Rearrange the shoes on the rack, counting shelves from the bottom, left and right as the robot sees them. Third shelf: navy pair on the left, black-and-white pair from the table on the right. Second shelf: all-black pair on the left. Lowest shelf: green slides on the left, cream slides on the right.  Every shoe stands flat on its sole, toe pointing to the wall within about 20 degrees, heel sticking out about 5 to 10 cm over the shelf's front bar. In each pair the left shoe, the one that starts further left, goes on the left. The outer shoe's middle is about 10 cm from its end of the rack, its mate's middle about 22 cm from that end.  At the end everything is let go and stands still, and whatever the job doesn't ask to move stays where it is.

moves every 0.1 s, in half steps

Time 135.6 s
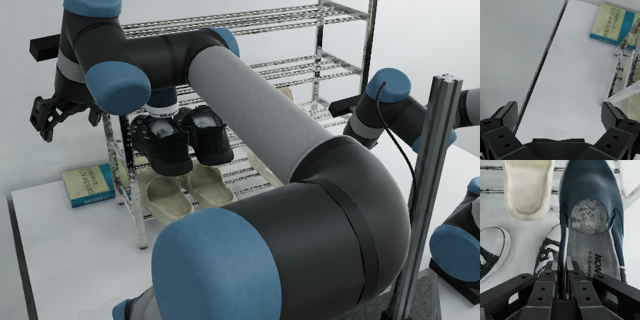C529 R564648505488587548591491540006 L422600451464587534569500572085

R537456429509506494494
R526472458505504497494
R511488483
R504496497
hold
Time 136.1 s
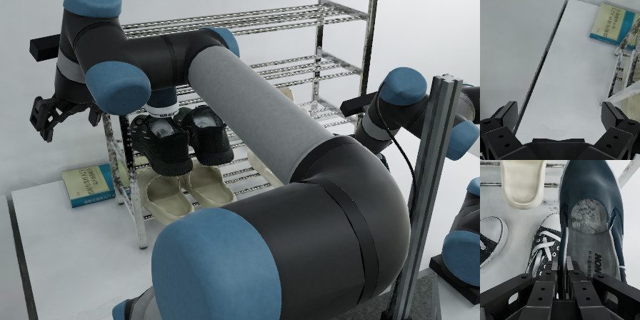C529 R568643498491585551592488537006 L422600451464587534569500572085

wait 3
R483482495500496502495
R439436480502484510495
R385376454502468518495
R348330423501456526495
R345316401501454526495
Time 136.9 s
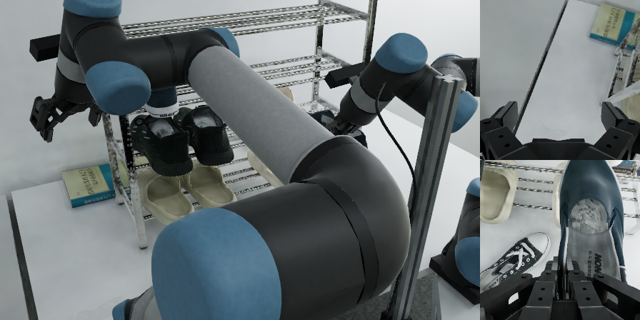C529 R548620489470582549584498555006 L422600451464587534569500572085

R368334394501458524495
R414386419499470516495
R461448459497486507495
R492490489
hold
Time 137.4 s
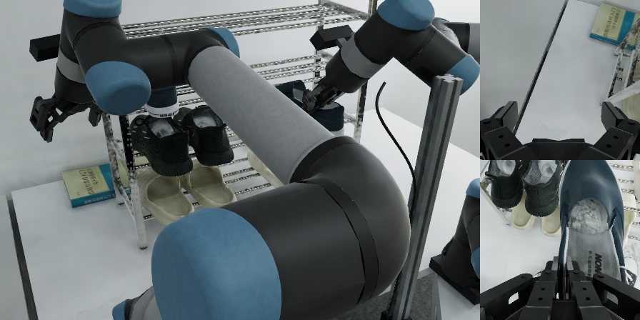C529 R534601476456579542574505568005 L422600451464587534569500572085

hold
hold
R487496505
R456480523500504500495
R408460549502508500495
R364450575502512498495
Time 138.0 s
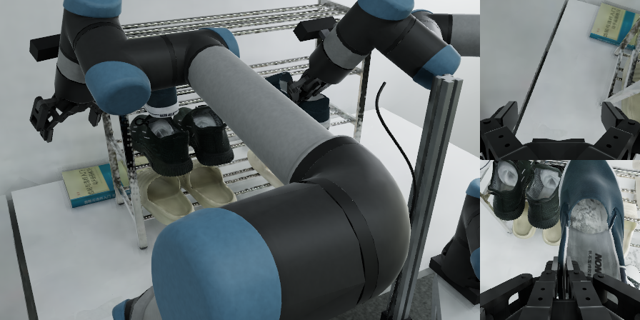C529 R523597482457579544575505565005 L422600451464587534569500572085

R332454595502514498495
R318468608500516498495
R317488615500518498495
R336504609500516498495
R368514592500512498495
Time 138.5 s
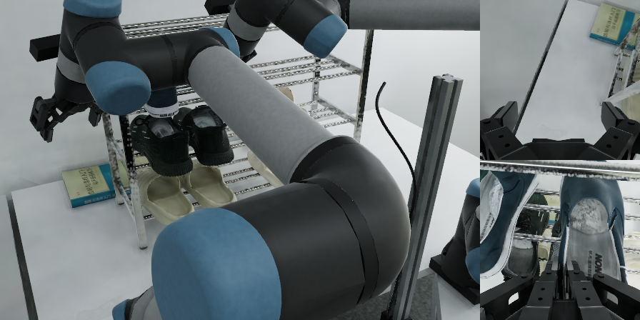C529 R485592505464580548583503556005 L422600451464587534569500572085

R417514562500508498495
R463508530
R493504507
hold
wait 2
R501512504502498500495
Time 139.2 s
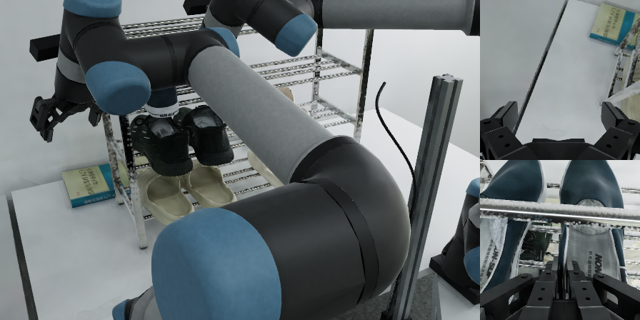C529 R477594510466580549584503554005 L422600451464587534569500572085

R501522504502494502495
R501520504502496502520
R500508502500498502520
R500498500500500500520
R500500500500500500510
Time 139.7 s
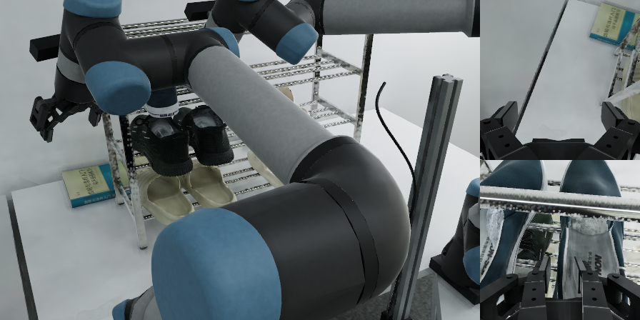C529 R477596511464579549583503556025 L422600451464587534569500572085

hold
hold
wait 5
R513470483
R524440467
R534412454
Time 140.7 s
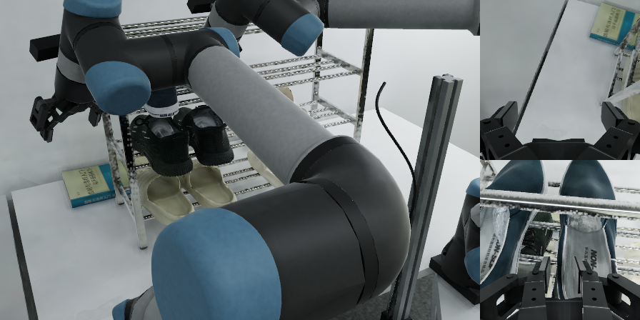C529 R480590507465579549583502556025 L422600451464587534569500572085

R532410455
R521440471
R508470488
R500494500
R500494500
R500496502
R500496502
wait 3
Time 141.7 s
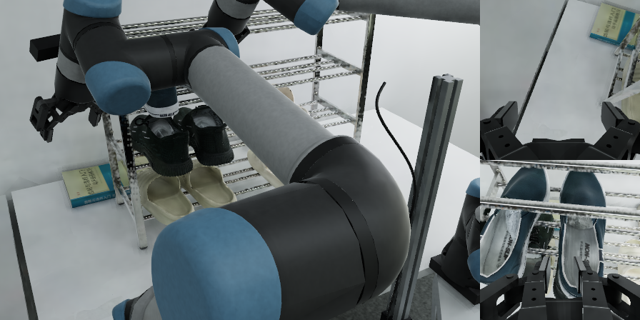C529 R483581503464579549583503556025 L422600451464587534569500572085

R506498499502498502500
R522502496505498505500
R545510493512496510500
R569518488517494515500
R589524484522492518500
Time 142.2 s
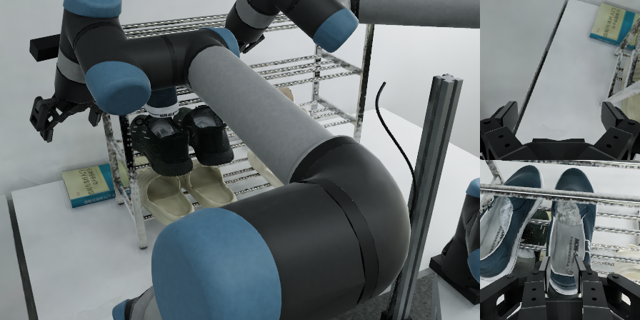C529 R492583501458572554581504558025 L422600451464587534569500572085

R602530479522492520500
R608536478522494520500
R602536479522496518500
R586534482517498513500
R556524486512498508500
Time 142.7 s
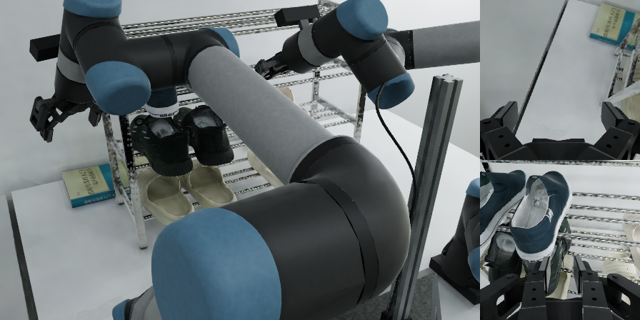C529 R513589497446556563578505562025 L422600451464587534569500572085

R527514492
R507506496
R502506500
R500506500
R500506500
R500506500
R500506500
hold
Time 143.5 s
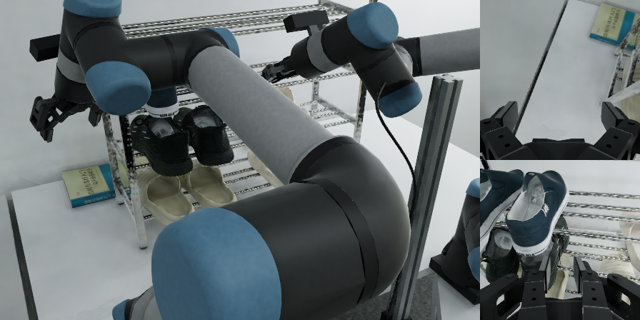C529 R515590497446555564578505562025 L422600451464587534569500572085

hold
hold
R501512516500504500500
R510542561504516499500
R529580623505532497500
R557616670509546496500
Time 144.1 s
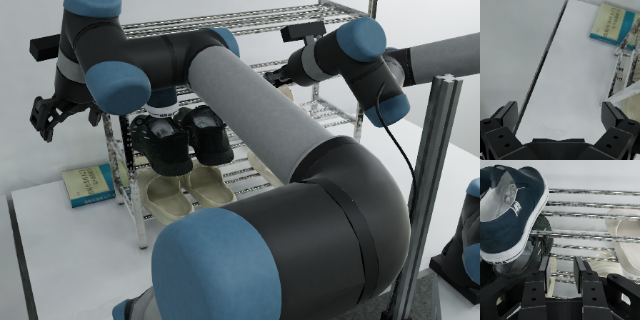C529 R517597506451554569583503556025 L422600451464587534569500572085

R590632692509554494500
R621636682511556494500
R634622656509554494500
R625598615507544494500
R588562570505530497500
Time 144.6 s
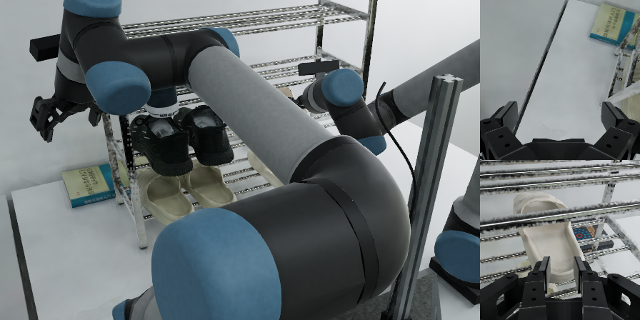C529 R544626545488549586599497516025 L422600451464587534569500572085

R543528530502514498500
R509506506
R500500502
hold
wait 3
R500504510
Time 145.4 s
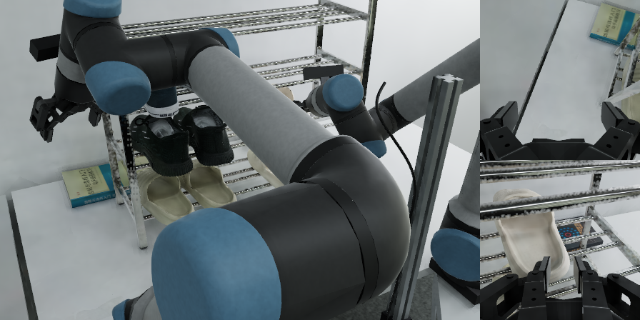C529 R547628547492549587599496512025 L422600451464587534569500572085

R498510521
R498516529
R496516529
R497516527
R497512523
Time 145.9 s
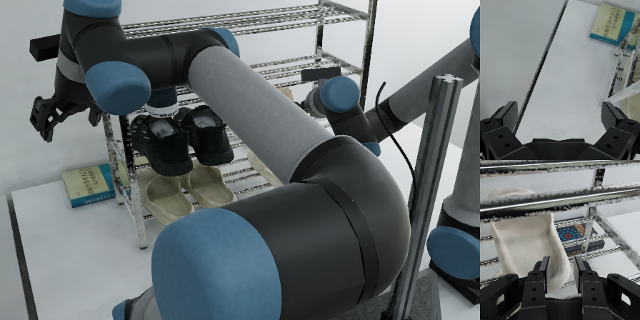C529 R547631552492549587599496512025 L422600451464587534569500572085

R496512521
R496510521
R498510521
R498508519
R497508515
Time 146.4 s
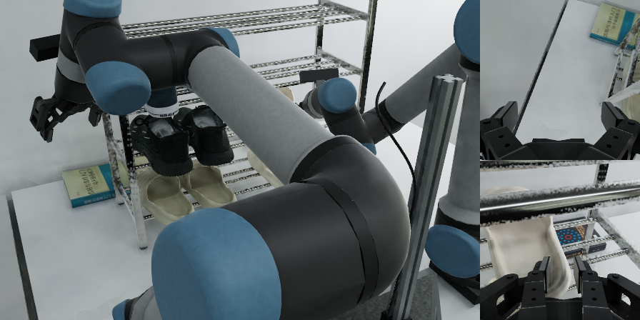C529 R546634557492549587599496512025 L422600451464587534569500572085

R497508515
R498508513
R498506513
R498506511
R498504511
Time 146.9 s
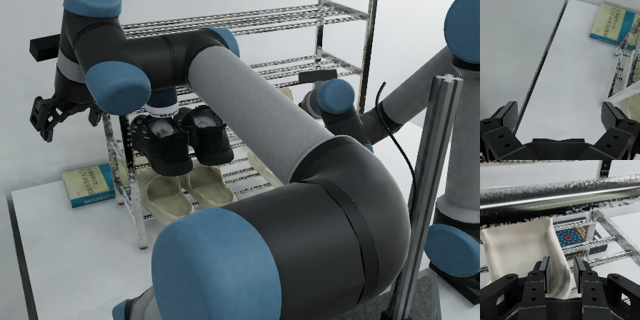C529 R546635559492549587599496512025 L422600451464587534569500572085

R498504511
R498504509
R498504509
R499504506
R499502506502500500475
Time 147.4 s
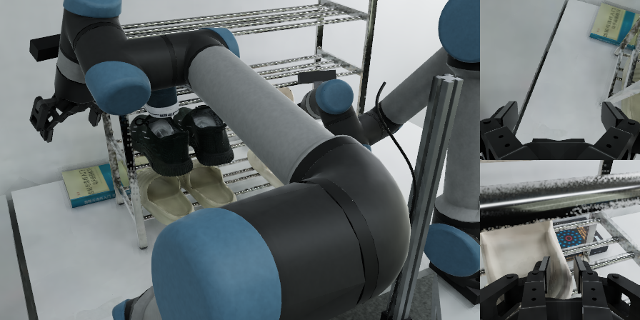C529 R546636561492549587599496512025 L422600451464587534569500572085

R498500502502500500475
R498500502500500500475
R498500500500500500489
R500500500500500502491
R500500500500500500491
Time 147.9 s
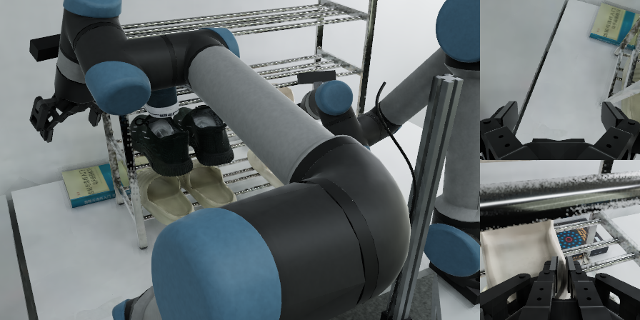C529 R546636561492548587599496512008 L422600451464587534569500572085

R500500500500500500492
hold
hold
hold
hold
R500492500
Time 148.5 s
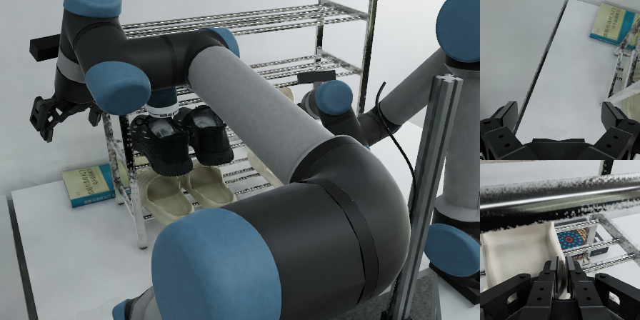C529 R545636561492548587599496512008 L422600451464587534569500572085

R500482500
R500482500
R500488500
R500496500
R500496500
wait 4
R500494488
R500484451498496498492
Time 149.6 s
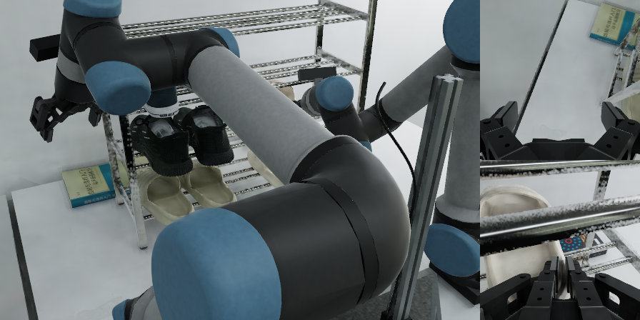C529 R546633560492549587599496512008 L422600451464587534569500572085

R506474397495492497492
R518468347495488495492
R536470317496486493493
R558476304498484492493
R577488309498482490493
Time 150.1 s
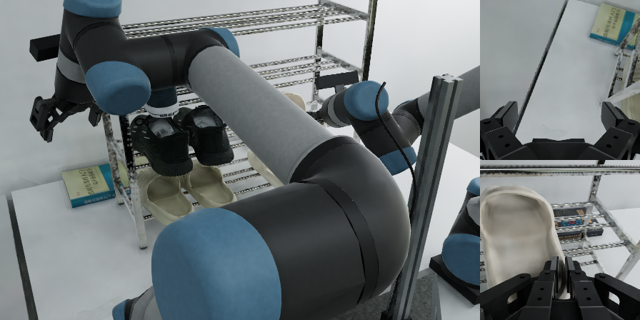C529 R553627524485552584597491522008 L422600451464587534569500572085

R593502326500482490493
R597516356502482489493
R591524388502484491493
R573524420503488493493
R547518452502492498493
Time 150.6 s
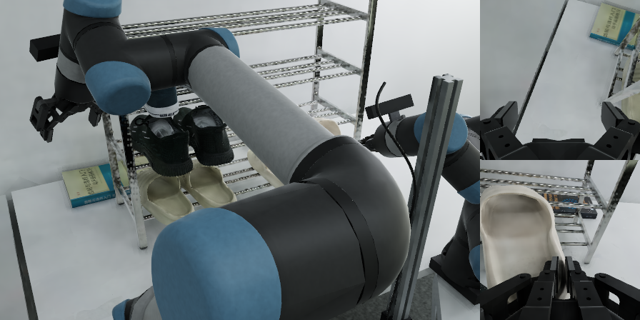C529 R572629496478552583593485534008 L422600451464587534569500572085

R522512479
R507506496
hold
hold
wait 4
R517534515499512486493
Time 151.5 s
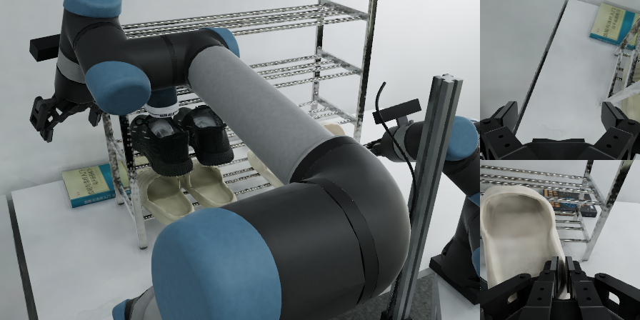C529 R574631495478552583593484534008 L422600451464587534569500572085

R553590542496532462493
R572612551494540452493
R551572532496526468493
R516522509498508490493
hold
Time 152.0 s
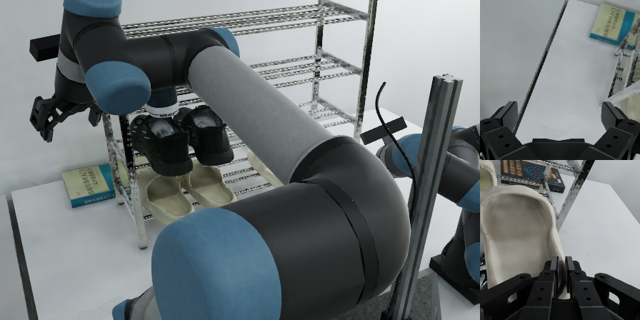C529 R583645502504556583592465518008 L422600451464587534569500572085

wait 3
R498502502
R494504509500504502493
R486510521501508506493
R480514533502512512493
R476518544501514514493
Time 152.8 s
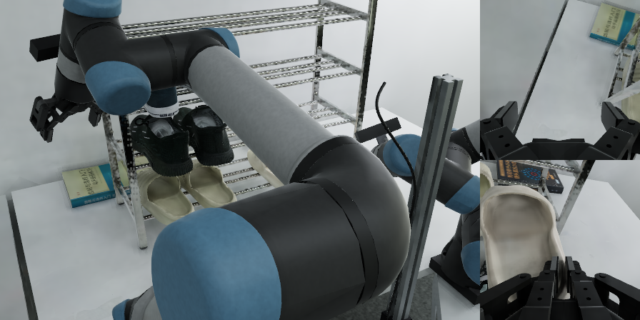C529 R580647506506555583594469513008 L422600451464587534569500572085

R476524552501516516493
R477530558502518518493
R480534561504520520493
R486536562504520518493
R492538561506520517493
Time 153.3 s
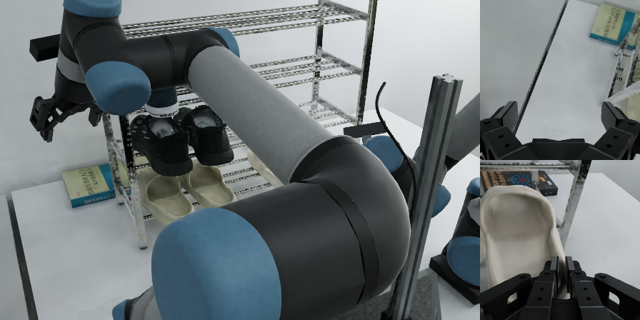C529 R576654519511555583598482499008 L422600451464587534569500572085

R497536558506518517493
R502534551505516515493
R505528544505514513493
R504522532504510509493
R502512522502506508493
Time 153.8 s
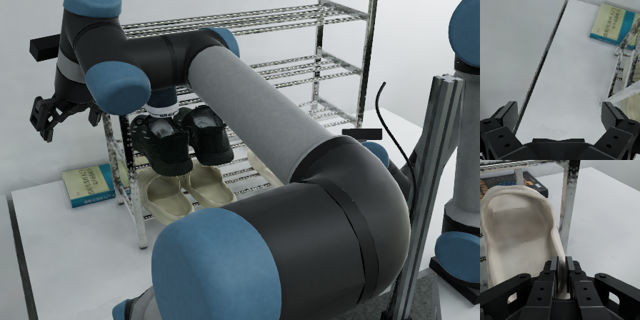C529 R577661529515553584599493487008 L422600451464587534569500572085

R500504510
R499500504
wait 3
R495500505
R491508514500498502493
R484518530500492502493
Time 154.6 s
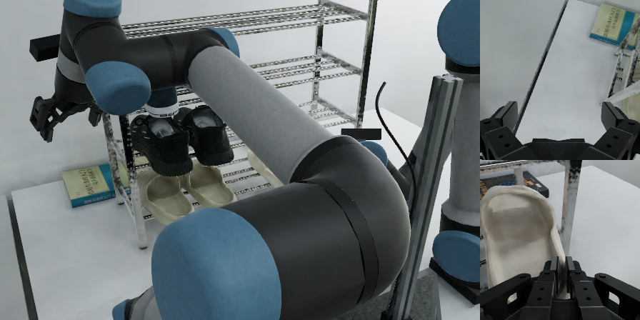C529 R576662531513553584599494488008 L422600451464587534569500572085

R479526545503488504493
R476528554505486503493
R477528558507484503493
R483526555506484501493
R488522549508484498493
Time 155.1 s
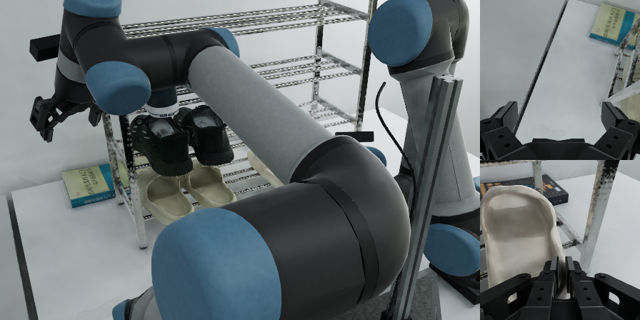C529 R571668542503550587600497499008 L422600451464587534569500572085

R493516538508488498493
R497510525506492499493
R498506513
R499502504
hold
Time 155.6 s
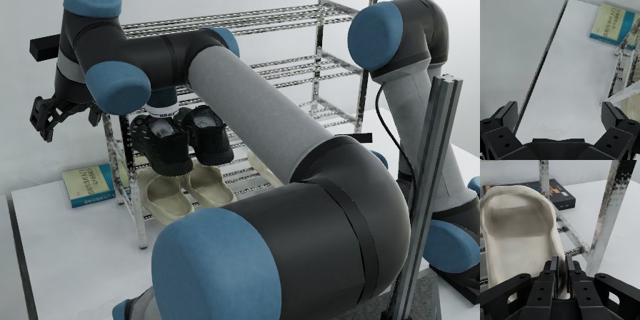C529 R571670546499547588600496503008 L422600451464587534569500572085

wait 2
R498508502502496498493
R497514505503492495493
R499514504503492495514
R498506502502496498510
R500500500500500500510
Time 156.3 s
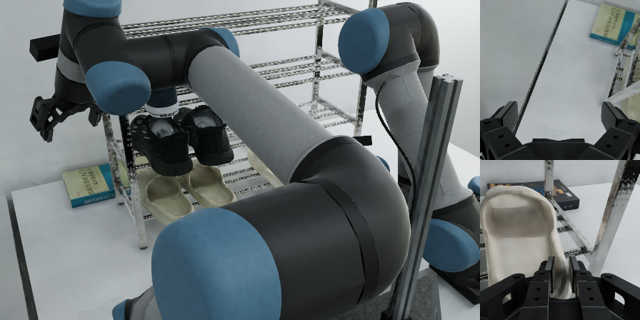C529 R571672547496546589600494507017 L422600451464587534569500572085

hold
hold
hold
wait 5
R501486496
R500472490
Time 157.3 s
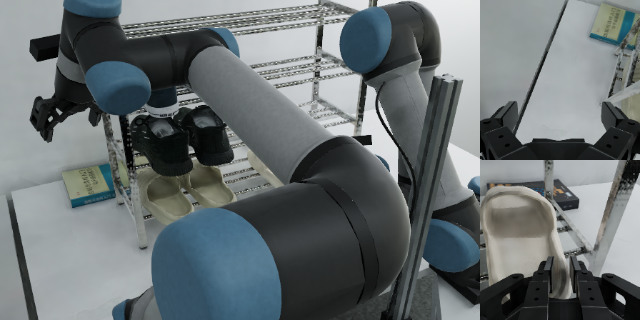C529 R571670547497546589600494507018 L422600451464587534569500572085

R502460471500500500510
R503462454500500500510
R505462442500500500510
R502462440
R500474461
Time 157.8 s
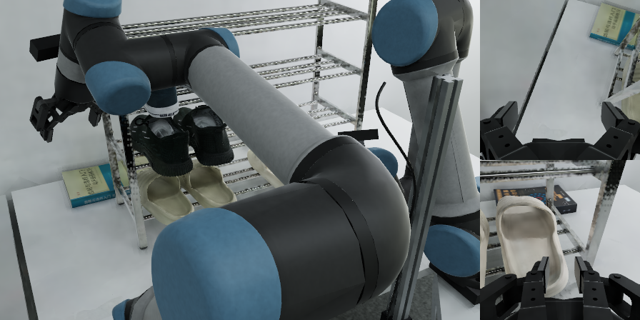C529 R571662537497546589600494507028 L422600451464587534569500572085

R501490484
hold
hold
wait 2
R500502498
R493502493496498501500
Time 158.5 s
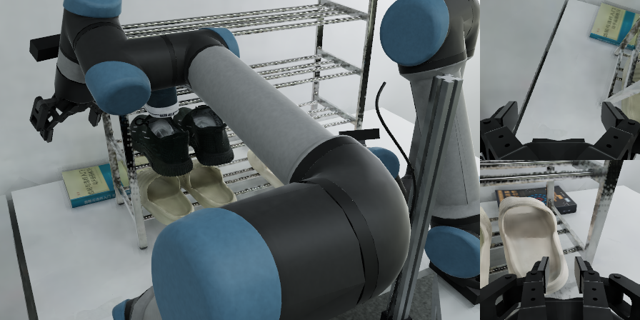C529 R571661535496546589600494507028 L422600451464587534569500572085

R483502487492496502500
R473502479489492504500
R465502470487490505500
R462504463483490508500
R460504453481490506500
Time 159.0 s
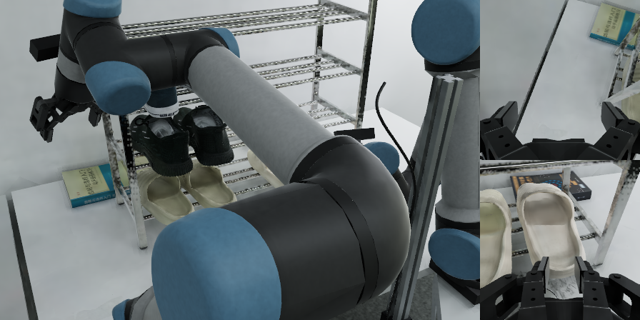C529 R565663529490555583599498514028 L422600451464587534569500572085

R462502444479490506500
R463502438476488505500
R468502433475490507500
R475504428475490505500
R482502422475492505500
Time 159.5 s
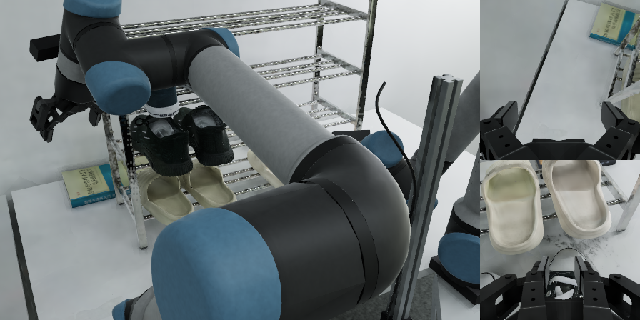C529 R558664514482570570598505521028 L422600451464587534569500572085

R488502423476492503500
R493502426476494503500
R500502431480496502500
R504500438482496502500
R506500448486498501500
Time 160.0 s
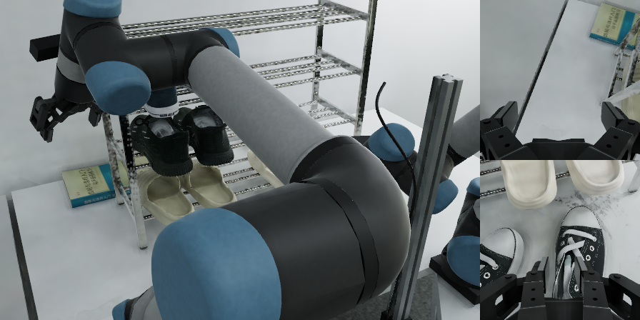C529 R558666498479580556597509524028 L422600451464587534569500572085

R504500460488498500500
R503500475494500499500
R500498490
R498496498
R496496503
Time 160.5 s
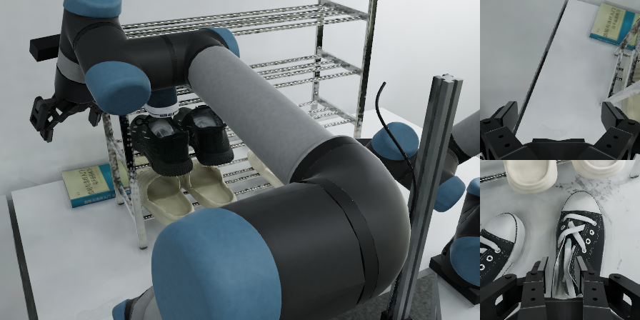C529 R559666494479582553597509524028 L422600451464587534569500572085

R496496501
R496496501
R498496500
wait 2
R498504492494498499500
R496514468483498497500
R494524440470498494500
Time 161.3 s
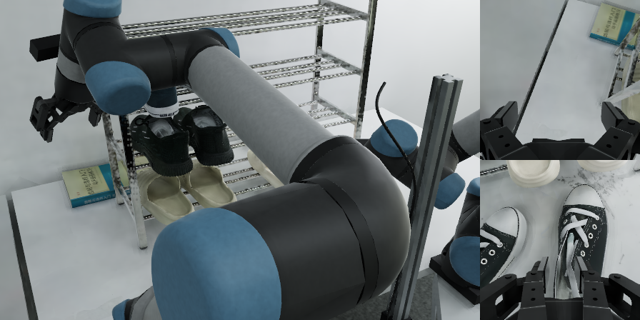C529 R558667491479586547597510524028 L422600451464587534569500572085

R496526421462500491500
R502522420462502491500
R504512440472502493500
R504504471487502497500
R501498494
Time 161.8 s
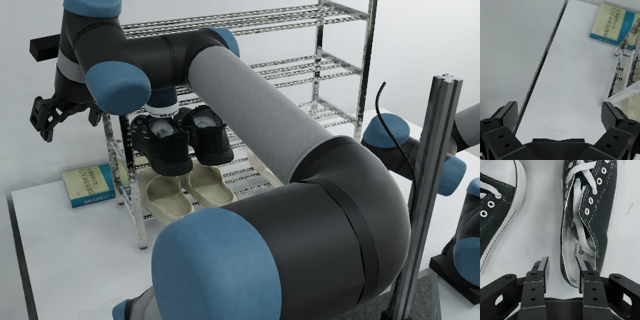C529 R559671478485595528597510521028 L422600451464587534569500572085

hold
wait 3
R498512502500500500507
R497522505500500500507
R496532509500500500506
R496534509
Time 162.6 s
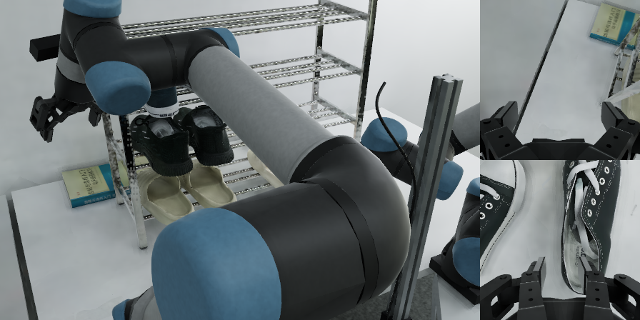C529 R558674479484595528597510521034 L422600451464587534569500572085

R498536509
R499530504
R501528504
R501526504
R501528506
